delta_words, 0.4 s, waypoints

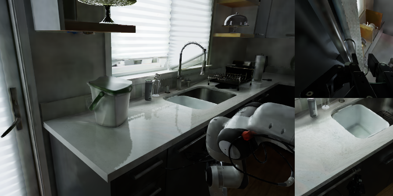R 386 544 1051, 8 -54 84, 74 -53 -42, 24. Camera 470, 1 29 96, 100 -2 0

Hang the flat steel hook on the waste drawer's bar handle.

R right 4 down 21 near 1 tipaway 0 close 24
